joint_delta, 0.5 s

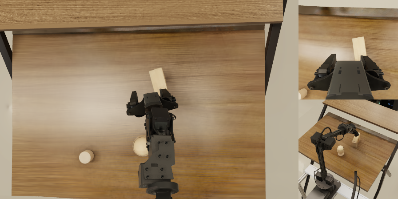R joints 5 3 25 19 31 -15, 366 48 113, 52 18 -84, 12 -98 -14, 48. Camera 349 -10 786, 2 8 -100, -2 -100 -8

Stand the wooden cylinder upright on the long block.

R651391722662180509501
